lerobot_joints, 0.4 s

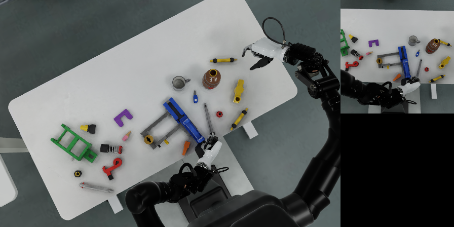R joints 72 -57 5 50 -72 29 25, 487 -374 204, -4 82 -57, 100 -2 -9, 51, tips -68 124 183, -64 187 195, -65 125 143, -84 131 131, -103 137 120. L joints -86 -5 32 -95 146 -20 21, 297 -83 39, 54 8 -84, -26 -93 -26, 0, tips 39 123 193, 42 158 206, 45 124 155, 66 127 146, 87 134 139. Camera 343 54 1395, 9 -5 -99, -48 -88 0
{"right_j1.pos": 72.4, "right_j2.pos": -56.5, "right_j3.pos": 5.3, "right_j4.pos": 50.4, "right_j5.pos": -71.7, "right_j6.pos": 28.9, "right_j7.pos": 24.6, "right_grip.pos": 58, "right_thumb_x.pos": -68.0, "right_thumb_y.pos": 123.5, "right_thumb_z.pos": 183.2, "right_index_x.pos": -64.5, "right_index_y.pos": 186.6, "right_index_z.pos": 194.7, "right_middle_x.pos": -65.3, "right_middle_y.pos": 125.0, "right_middle_z.pos": 142.6, "right_ring_x.pos": -83.9, "right_ring_y.pos": 131.1, "right_ring_z.pos": 130.7, "right_little_x.pos": -102.6, "right_little_y.pos": 137.3, "right_little_z.pos": 119.6, "left_j1.pos": -85.8, "left_j2.pos": -4.7, "left_j3.pos": 31.6, "left_j4.pos": -95.1, "left_j5.pos": 145.9, "left_j6.pos": -20.1, "left_j7.pos": 21.4, "left_grip.pos": 0, "left_thumb_x.pos": 38.7, "left_thumb_y.pos": 123.0, "left_thumb_z.pos": 193.3, "left_index_x.pos": 41.6, "left_index_y.pos": 157.6, "left_index_z.pos": 206.3, "left_middle_x.pos": 45.5, "left_middle_y.pos": 124.2, "left_middle_z.pos": 154.5, "left_ring_x.pos": 66.3, "left_ring_y.pos": 127.2, "left_ring_z.pos": 145.6, "left_little_x.pos": 86.8, "left_little_y.pos": 133.9, "left_little_z.pos": 139.2}

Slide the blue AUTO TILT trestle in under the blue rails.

{"right_j1.pos": 72.4, "right_j2.pos": -56.5, "right_j3.pos": 5.3, "right_j4.pos": 50.4, "right_j5.pos": -71.7, "right_j6.pos": 28.9, "right_j7.pos": 24.6, "right_grip.pos": 56, "right_thumb_x.pos": -68.1, "right_thumb_y.pos": 123.3, "right_thumb_z.pos": 183.3, "right_index_x.pos": -64.5, "right_index_y.pos": 186.6, "right_index_z.pos": 194.7, "right_middle_x.pos": -65.3, "right_middle_y.pos": 125.0, "right_middle_z.pos": 142.6, "right_ring_x.pos": -83.9, "right_ring_y.pos": 131.1, "right_ring_z.pos": 130.7, "right_little_x.pos": -102.6, "right_little_y.pos": 137.3, "right_little_z.pos": 119.6, "left_j1.pos": -88.5, "left_j2.pos": -5.3, "left_j3.pos": 34.3, "left_j4.pos": -93.2, "left_j5.pos": 143.0, "left_j6.pos": -16.1, "left_j7.pos": 22.5, "left_grip.pos": 0, "left_thumb_x.pos": 38.6, "left_thumb_y.pos": 123.1, "left_thumb_z.pos": 193.3, "left_index_x.pos": 41.6, "left_index_y.pos": 157.6, "left_index_z.pos": 206.3, "left_middle_x.pos": 45.5, "left_middle_y.pos": 124.2, "left_middle_z.pos": 154.5, "left_ring_x.pos": 66.3, "left_ring_y.pos": 127.2, "left_ring_z.pos": 145.6, "left_little_x.pos": 86.8, "left_little_y.pos": 133.9, "left_little_z.pos": 139.2}
